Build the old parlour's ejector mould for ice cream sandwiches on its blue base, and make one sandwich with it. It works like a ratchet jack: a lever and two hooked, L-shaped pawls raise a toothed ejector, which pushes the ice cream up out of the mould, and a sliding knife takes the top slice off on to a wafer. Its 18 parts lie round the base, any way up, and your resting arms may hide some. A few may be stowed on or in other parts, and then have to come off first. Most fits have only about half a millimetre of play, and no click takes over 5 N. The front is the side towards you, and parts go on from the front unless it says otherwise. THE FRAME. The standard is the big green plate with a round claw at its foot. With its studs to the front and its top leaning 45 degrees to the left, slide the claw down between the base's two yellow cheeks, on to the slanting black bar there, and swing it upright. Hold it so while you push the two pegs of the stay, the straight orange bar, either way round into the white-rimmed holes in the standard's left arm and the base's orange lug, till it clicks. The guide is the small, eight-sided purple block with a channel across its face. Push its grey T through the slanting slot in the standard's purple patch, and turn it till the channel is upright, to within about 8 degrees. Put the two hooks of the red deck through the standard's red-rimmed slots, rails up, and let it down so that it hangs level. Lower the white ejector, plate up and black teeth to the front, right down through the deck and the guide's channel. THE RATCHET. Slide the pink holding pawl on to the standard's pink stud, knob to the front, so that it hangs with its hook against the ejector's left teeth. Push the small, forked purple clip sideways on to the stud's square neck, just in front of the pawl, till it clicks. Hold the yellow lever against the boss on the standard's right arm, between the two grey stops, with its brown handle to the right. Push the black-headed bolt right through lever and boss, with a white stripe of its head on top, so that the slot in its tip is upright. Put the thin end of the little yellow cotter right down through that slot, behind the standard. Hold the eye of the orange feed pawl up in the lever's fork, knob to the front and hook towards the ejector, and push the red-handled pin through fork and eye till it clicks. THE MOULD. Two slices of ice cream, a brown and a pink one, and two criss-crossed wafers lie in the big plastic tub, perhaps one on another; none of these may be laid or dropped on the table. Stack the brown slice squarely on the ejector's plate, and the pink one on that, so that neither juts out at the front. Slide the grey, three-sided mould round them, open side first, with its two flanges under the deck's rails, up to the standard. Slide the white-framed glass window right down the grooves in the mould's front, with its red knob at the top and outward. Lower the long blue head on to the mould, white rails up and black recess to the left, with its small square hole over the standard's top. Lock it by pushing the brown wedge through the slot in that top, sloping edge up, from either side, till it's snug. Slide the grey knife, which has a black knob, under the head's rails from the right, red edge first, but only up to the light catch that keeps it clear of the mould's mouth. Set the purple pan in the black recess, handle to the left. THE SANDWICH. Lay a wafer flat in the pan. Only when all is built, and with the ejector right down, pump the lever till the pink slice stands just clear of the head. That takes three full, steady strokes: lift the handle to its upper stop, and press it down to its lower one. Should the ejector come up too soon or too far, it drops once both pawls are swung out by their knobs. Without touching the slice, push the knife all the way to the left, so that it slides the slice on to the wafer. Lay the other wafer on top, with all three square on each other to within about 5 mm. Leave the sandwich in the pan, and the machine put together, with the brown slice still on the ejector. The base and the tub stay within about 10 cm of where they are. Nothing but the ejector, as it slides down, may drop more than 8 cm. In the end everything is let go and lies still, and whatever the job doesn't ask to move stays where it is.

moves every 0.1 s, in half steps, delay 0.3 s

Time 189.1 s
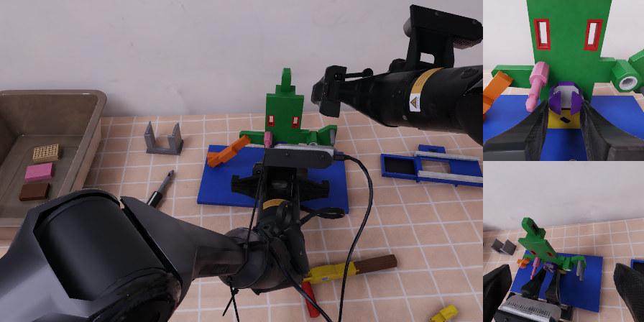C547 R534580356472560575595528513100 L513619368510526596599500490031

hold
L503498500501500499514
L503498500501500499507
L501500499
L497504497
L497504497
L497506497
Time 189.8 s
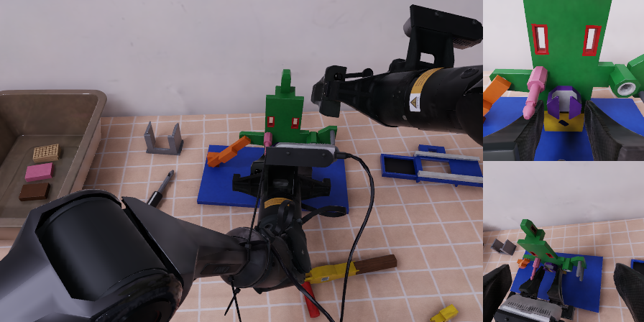C547 R534580356472560575595528513100 L514619368509525596600500490039

L497506497
L497506497
L499504499
L499500493
L497498486
L499492462
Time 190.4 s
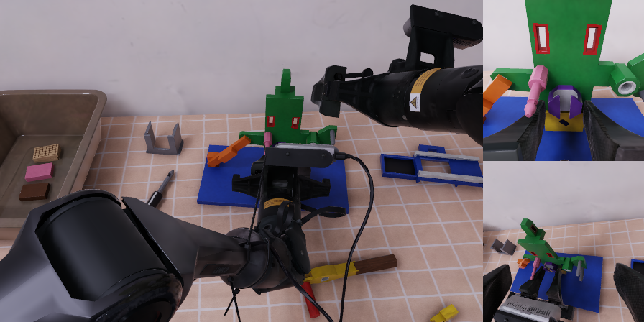C547 R534580356472560575595528513100 L514619368509525596600500490038

L505482442499502499500
L519476436496508493500
L529476441492514489500
L547482451486522483500
L568488455480530483500
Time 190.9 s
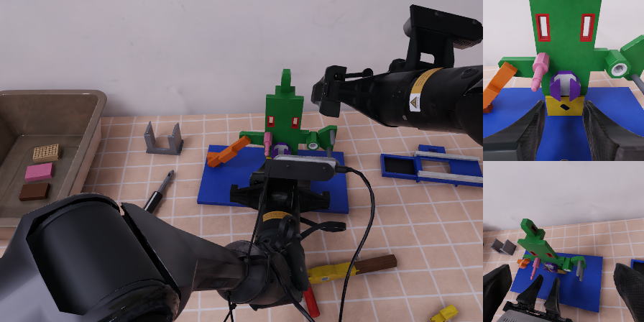C547 R534580356472560575595528513100 L514619362511526596599502489038

L589492443473540481500
L601494428468548481500
L605496402458554486484
L601498383452558488484
L581500360448558498492
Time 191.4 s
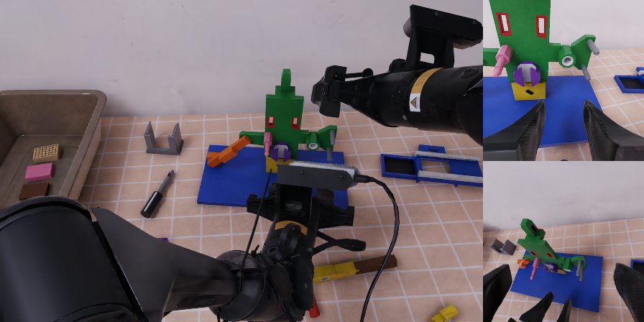C547 R534580356472560575595528513100 L525616352530534589595489472038

L563504348443558505500
L528508340445552518500
L498512336446548528500
L460512346450540541500
L432512357454534548500
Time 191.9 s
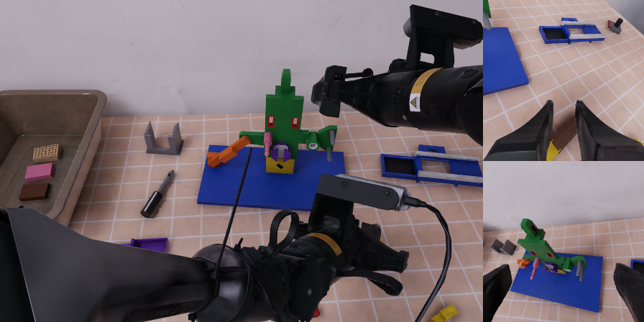C547 R534580356472560575595528513100 L542616327560557556579470446022

L405510386464522555500
L389506407474516556500
L392502433483506551500
L397496450487502547500
L407492465493498541500
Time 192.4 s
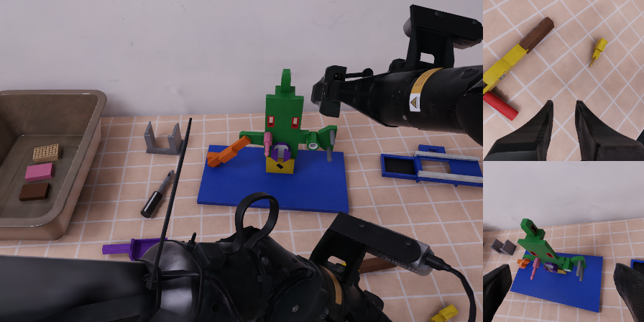C547 R534580356472560575595528513100 L532618299549585519573473437022

L412490474496498535500
L415488480497496534500
L415484485500494534500
L441488488500496525500
L466492491500498514500
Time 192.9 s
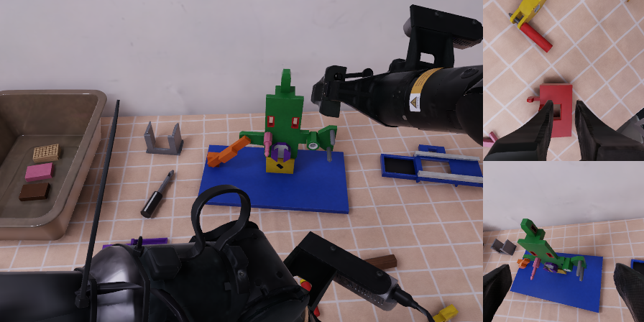C547 R534580356472560575595528513100 L513616291523596513578490438022

L484496493499498507500
L490496493
L492496494
L492496494
L494496494
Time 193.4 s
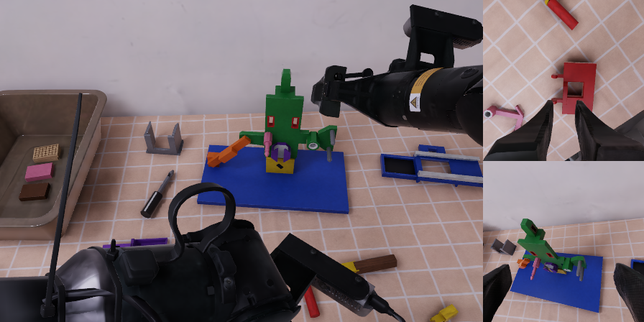C547 R534580356472560575595528513100 L505615290511598514580500440022

L497496497
hold
hold
hold
hold
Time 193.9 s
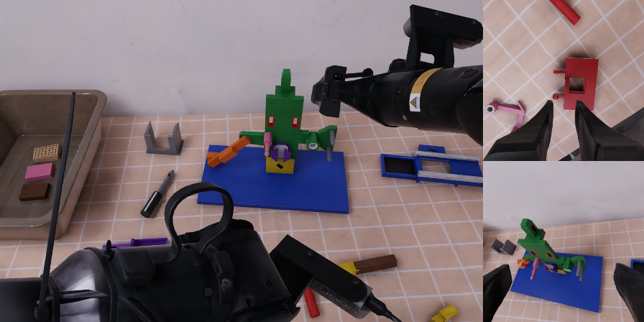C547 R534580356472560575595528513100 L504614289509599514580501440022

L503516503501502499500
L506532506
L508542509500504497500
L508546509
L507542507
L506536509
L504526507
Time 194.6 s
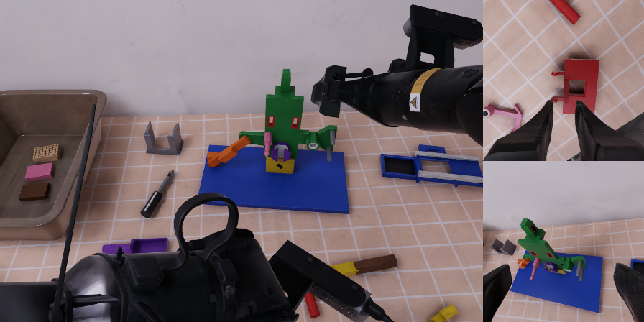C547 R534580356472560575595528513100 L505618290510599514579500439022

L503524509
L501524507
L501526507
L501528507
L501524507
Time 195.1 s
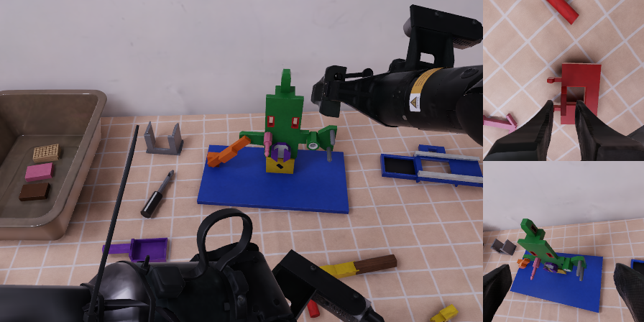C547 R534580356472560575595528513100 L506622290511598514579500438022

L500518506
L497512506
L497510506
L497510506
L499508504500502500479
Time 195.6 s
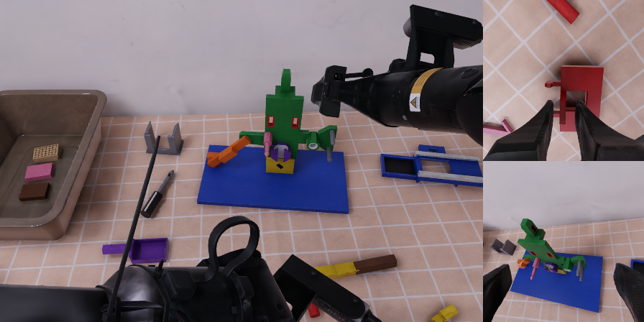C547 R534580356472560575595528513100 L506625290511599513579500438022

L500506503500502500479
L500502500500502500493
hold
hold
hold
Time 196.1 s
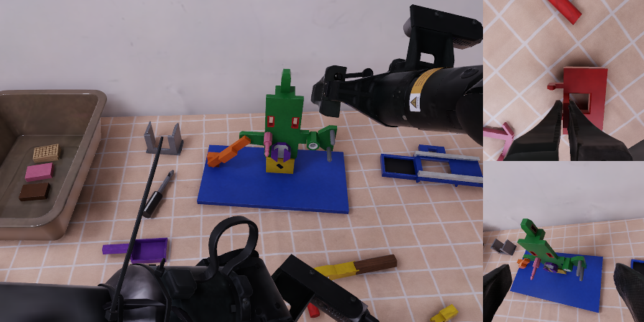C547 R534580356472560575595528513100 L506626291511598513578500438005

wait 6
L500492500
L500482500
L503462506501498496496
L507442510503494492496
R507512499490506507490 L522438526507486476496
R514522494482514513490 L537442540510478462496
R517544483464524527495 L546456561514468446496
R523562475449534539500 L548468574517462435496
R513566462439538549500 L539464582522458428496
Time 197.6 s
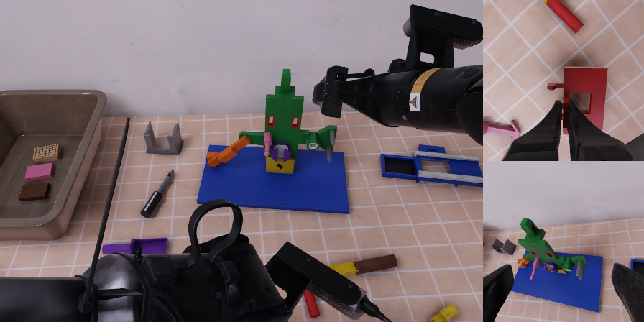C547 R534580356472560575595529512093 L506621294516597516580497440006

R500562455436536552500 L533452588523456424496
R480546452437530556500 L518434589526456424496
R468534450439526560500 L505422591527458425496
R452514452440522565500 L485408585530458425496
R442500453443520568500 L471400582533458425496
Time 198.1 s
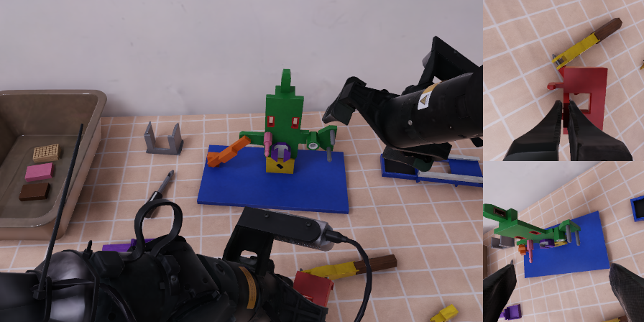C547 R536590349468576557582552477090 L512618308546581536586469460006

R432490452443512568500 L453388572536460425496
R428484447443506568500 L439378566539460425496
R424480437442494566500 L457404542527474448496
R420478430442486566500 L480434523517486469496
R445484450460488545500 L500462508509496486496
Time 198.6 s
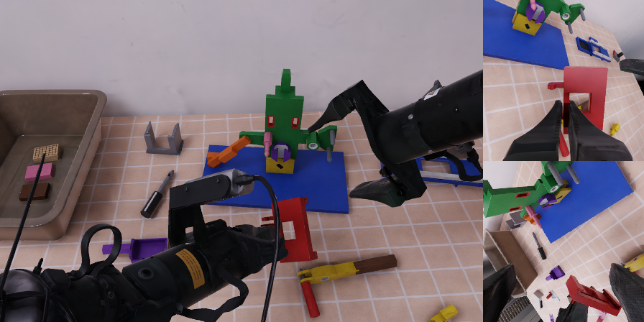C547 R526592339442575533550564442090 L506605324562544565573438473006

R470488470477492525500 L503474503504500490496
R492494489491498511500 L503476503504500493496
R499498496494500506500 L504478501504500493496
R499500496496500504500 L506480500503500494496
R499500496496500504500 L506486500
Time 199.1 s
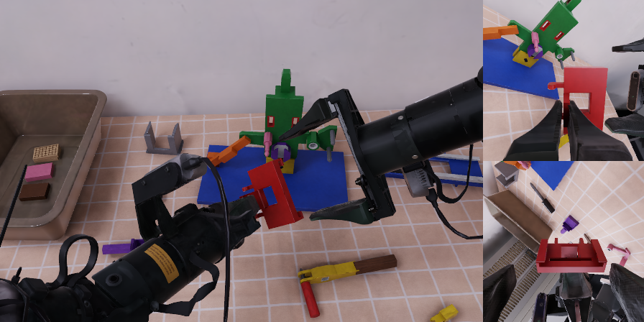C547 R515589330420559511534559426090 L501598328561529574565429474006

R499500496 L506490500
R500502497 L504494501
R501504496 L504496501
R500504497 L503496500
L503498500
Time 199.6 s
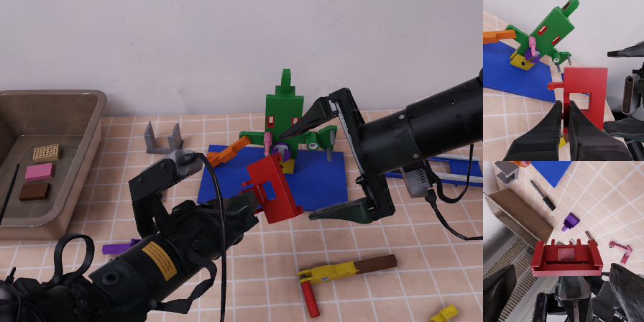C547 R515589330419558510533558426090 L501596329561527574564428473006

hold
hold
hold
hold
R493506501501500499500
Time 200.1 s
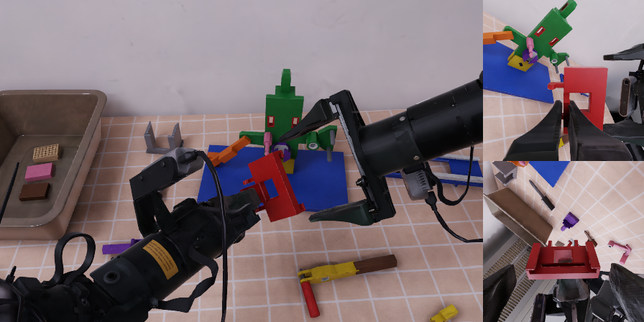C547 R515589330419558510532558425090 L502595329562526574563428473006

R487510501501502496500
R486510503503502494500
R486510506503504494500
R489512506504504493500
R487514507504504493500
R489516506504504493500
R491514506504502493500
R496510504503502494500
